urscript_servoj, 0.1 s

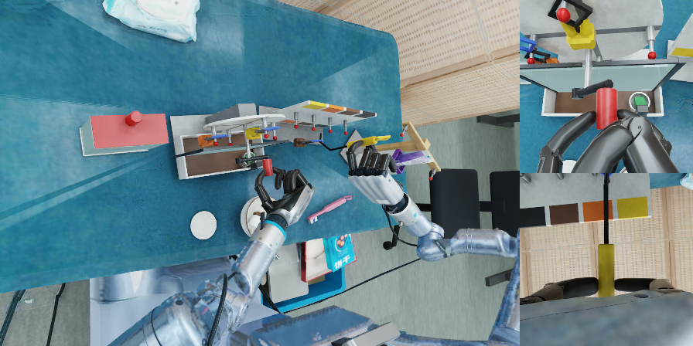R joints 59 -69 -11 -102 -90 81 -96, 431 -112 295, 93 -6 -37, 9 99 7, 14, tips -5 100 108, -24 112 138, -25 80 84, -39 82 69, -57 80 61. L joints -53 -78 -5 -116 63 52 123, 379 57 173, 56 16 -82, 13 -99 -11, 19, tips 24 95 110, 55 111 138, 46 80 85, 53 84 62, 67 80 48. Camera 347 493 797, 4 -56 -83, -4 -83 55
servoj([1.0355, -1.1996, -0.1932, -1.7889, -1.5670, 1.4137, -1.6681]) # right
rq_move(220) # right
set_thumb([-0.005, 0.100, 0.108]) # right
set_index([-0.024, 0.112, 0.138]) # right
set_middle([-0.025, 0.080, 0.084]) # right
set_ring([-0.039, 0.082, 0.069]) # right
set_little([-0.057, 0.080, 0.061]) # right
servoj([-0.9259, -1.3568, -0.0920, -2.0258, 1.0971, 0.9156, 2.1415]) # left
rq_move(208) # left
set_thumb([0.024, 0.095, 0.110]) # left
set_index([0.055, 0.111, 0.138]) # left
set_middle([0.046, 0.080, 0.085]) # left
set_ring([0.053, 0.084, 0.062]) # left
set_little([0.067, 0.080, 0.048]) # left

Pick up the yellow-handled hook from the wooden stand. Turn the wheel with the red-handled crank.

servoj([0.9903, -1.1731, -0.2197, -1.7606, -1.6093, 1.4489, -1.6271]) # right
rq_move(254) # right
set_thumb([-0.006, 0.100, 0.109]) # right
rq_move(255) # left
set_index([0.055, 0.110, 0.137]) # left
